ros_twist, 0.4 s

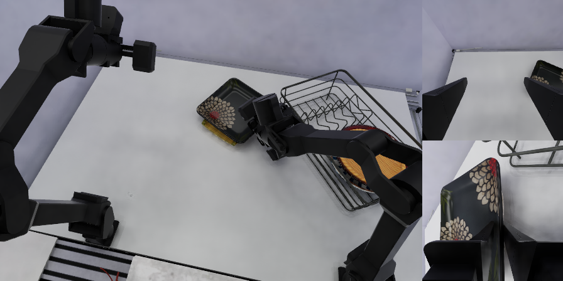R 381 -41 46, 68 23 -70, -41 -67 -62, 10. L 353 304 283, 76 0 -64, -1 -100 -1, 86. Camera -126 7 709, 54 10 -84, 19 -98 1

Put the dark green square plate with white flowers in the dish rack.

right_twist: {linear: {x: 0.000, y: 0.001, z: 0.003}, angular: {x: 0.00, y: 0.01, z: -0.01}}
right_gripper: {position: 0.000}
left_twist: {linear: {x: 0.000, y: 0.000, z: 0.000}, angular: {x: 0.00, y: 0.00, z: 0.00}}
left_gripper: {position: 0.086}
